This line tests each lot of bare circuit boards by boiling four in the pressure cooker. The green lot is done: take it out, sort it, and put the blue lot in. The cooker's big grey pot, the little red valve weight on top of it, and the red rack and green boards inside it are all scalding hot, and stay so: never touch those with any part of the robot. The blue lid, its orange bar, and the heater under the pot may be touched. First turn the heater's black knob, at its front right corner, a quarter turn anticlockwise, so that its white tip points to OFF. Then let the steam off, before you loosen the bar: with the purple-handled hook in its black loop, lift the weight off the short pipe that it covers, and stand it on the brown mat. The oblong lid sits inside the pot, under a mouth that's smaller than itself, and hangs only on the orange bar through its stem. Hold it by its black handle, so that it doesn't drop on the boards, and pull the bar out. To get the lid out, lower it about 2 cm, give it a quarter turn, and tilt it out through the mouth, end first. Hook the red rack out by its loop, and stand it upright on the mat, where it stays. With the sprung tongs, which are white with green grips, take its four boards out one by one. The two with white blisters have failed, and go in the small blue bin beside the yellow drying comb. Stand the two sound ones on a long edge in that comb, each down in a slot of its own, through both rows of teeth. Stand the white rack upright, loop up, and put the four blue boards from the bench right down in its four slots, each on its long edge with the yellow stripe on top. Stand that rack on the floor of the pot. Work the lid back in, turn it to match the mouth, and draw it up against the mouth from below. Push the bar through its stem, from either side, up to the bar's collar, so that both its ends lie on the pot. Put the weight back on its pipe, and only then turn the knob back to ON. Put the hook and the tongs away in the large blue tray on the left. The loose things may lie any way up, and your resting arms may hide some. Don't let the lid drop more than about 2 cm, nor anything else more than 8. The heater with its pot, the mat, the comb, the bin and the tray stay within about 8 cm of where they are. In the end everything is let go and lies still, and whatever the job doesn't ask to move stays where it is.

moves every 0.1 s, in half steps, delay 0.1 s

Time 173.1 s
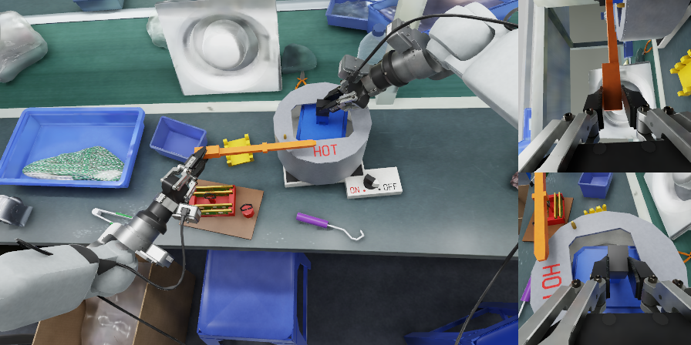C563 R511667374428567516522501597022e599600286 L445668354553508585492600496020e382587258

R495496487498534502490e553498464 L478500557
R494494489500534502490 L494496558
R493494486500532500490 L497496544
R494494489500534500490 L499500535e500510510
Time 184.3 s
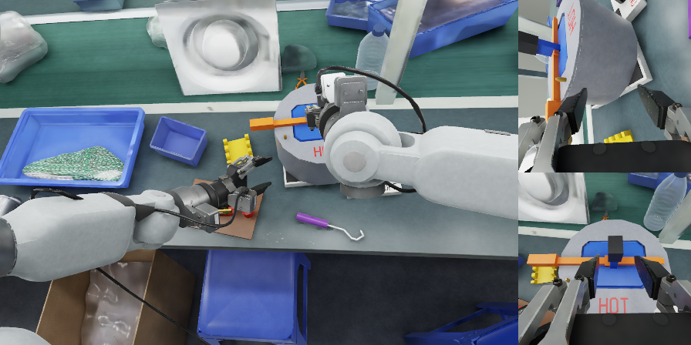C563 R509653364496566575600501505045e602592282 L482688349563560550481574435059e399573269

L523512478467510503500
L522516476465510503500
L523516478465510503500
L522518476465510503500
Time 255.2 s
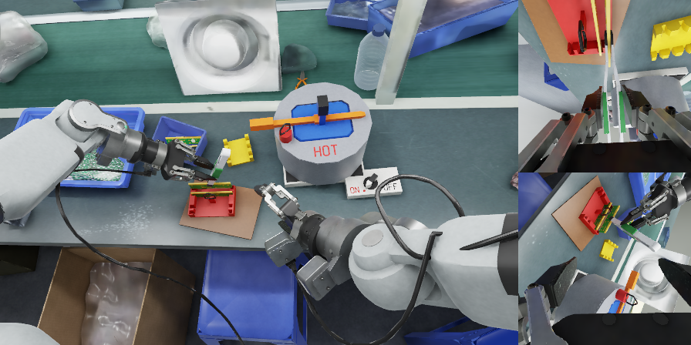C563 R483663314441560553460420545094e589555259 L452683345573568505500492600022e392584271

L500480502
L499502496
hold
hold
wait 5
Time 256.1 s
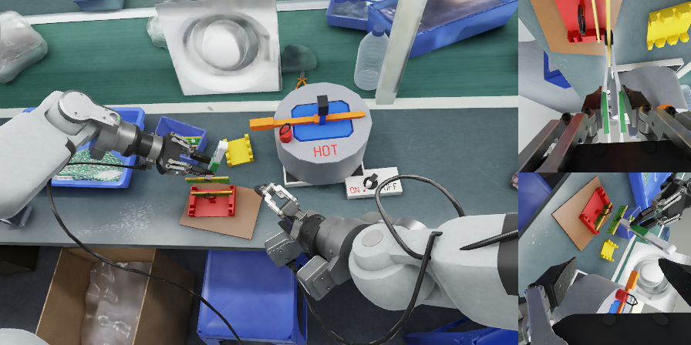C563 R483663314441560553460420545094e589555259 L452678345573568506500491600022e392582269

L505478507
L507454514500498500490
L516464538502492500490
L524486552502490500490
L527508555502490500490
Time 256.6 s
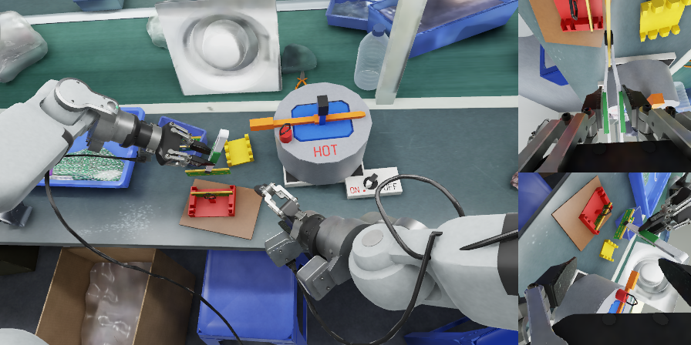C563 R483663314441560553460420545094e589555259 L455673350573568508497492600022e393580269

L526514559502488500490
L528516559500488500490e540502543
L528516559500490500490e544504544
L524520560502490502490
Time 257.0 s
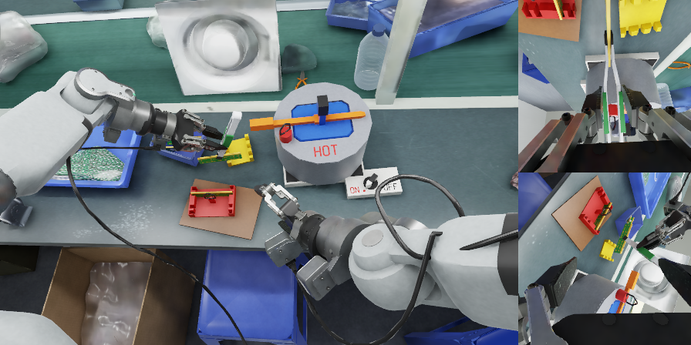C563 R483663314441560553460420545094e589555259 L461675361573567514489492599022e399581276

L524520560502488500490
L519508537500492500490
L514510532500494500490
L515514536502494500490
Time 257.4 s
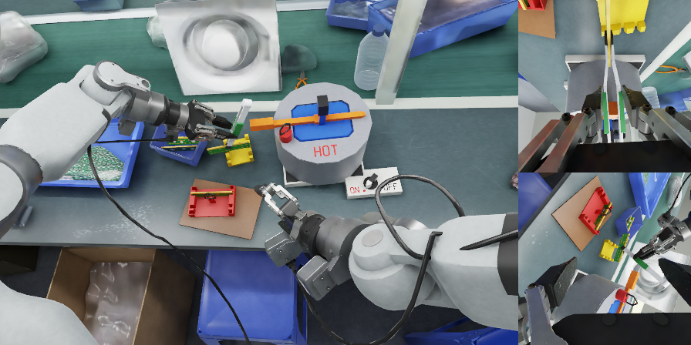C563 R483663314441560553460420545094e589555259 L465678370571568519482492598022e405583283

L517518534502494500490
L512508521
L505512513e516504514
L504516511
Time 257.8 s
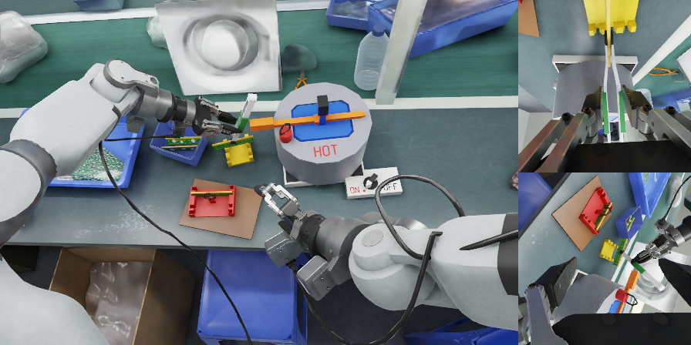C563 R483663314441560553460420545094e589555259 L467681375571568521479491597022e407586286

L499522506
L499520506
L503516507
L503514507500498500490
